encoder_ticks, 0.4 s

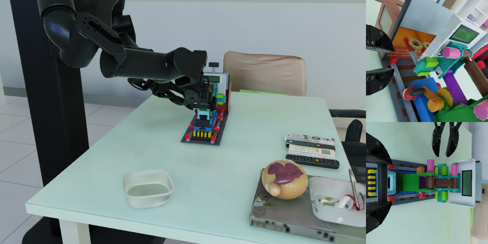R joints -43 -36 72 -93 -24 19 39, 378 53 138, -4 77 -64, 100 5 0, 64. L joints 28 35 -35 -122 19 38 68, 256 277 92, 73 46 -50, 5 -77 -64, 29. Camera 648 -1114 556, -26 89 -37, 96 28 0
1562,1637,2863,987,1776,2261,2497,64,2368,2452,1655,662,2259,2480,2823,29

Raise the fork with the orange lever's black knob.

1558,1658,2866,992,1778,2274,2490,23,2368,2452,1655,662,2259,2480,2823,28
